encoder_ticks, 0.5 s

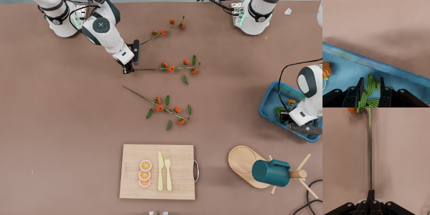R joints 28 19 22 -149 -2 177 -39, 275 -143 17, 1 20 -98, 100 -2 0, 1. L joints -1 27 8 -122 -6 149 25, 568 603 39, 0 -1 -100, -23 -97 1, 32. Camera 862 41 1059, -34 -2 -94, 0 100 -2
2363,2269,2295,350,2021,4060,1609,1,2042,2358,2134,665,1976,3744,2329,32

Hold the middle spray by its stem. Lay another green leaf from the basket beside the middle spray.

2363,2269,2295,350,2021,4060,1609,0,2047,2400,2128,694,1972,3759,2331,32
